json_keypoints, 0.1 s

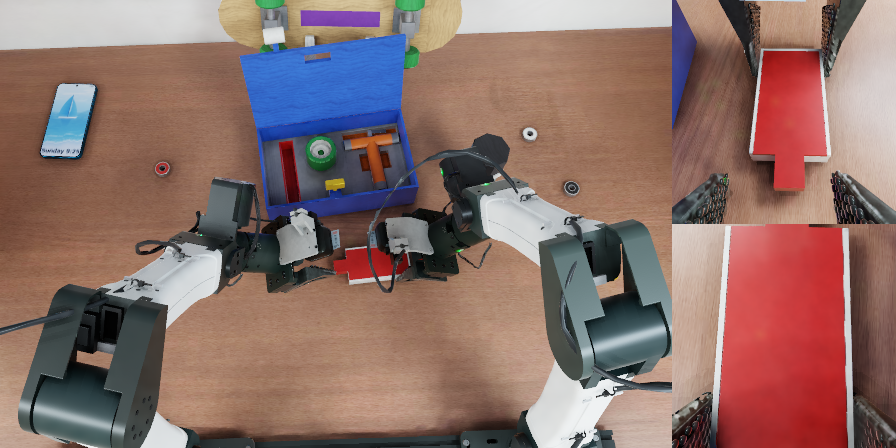R 302 -84 15, -5 57 -82, 100 9 0, 57. L 295 39 65, 10 -80 -58, -99 -11 -2, 51. Camera 23 20 891, 37 0 -93, -3 -100 -1
{"right": {"points": [307.9, -153.0, 113.0, 263.8, -87.5, 14.7, 340.5, -80.8, 14.9]}, "left": {"points": [282.7, 135.6, 134.8, 260.1, 35.1, 63.9, 330.3, 43.0, 65.6]}}

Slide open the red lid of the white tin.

{"right": {"points": [307.9, -153.0, 113.0, 284.2, -85.8, 14.8, 320.1, -82.6, 14.9]}, "left": {"points": [278.6, 136.8, 127.6, 253.1, 35.9, 58.1, 323.4, 43.1, 57.8]}}
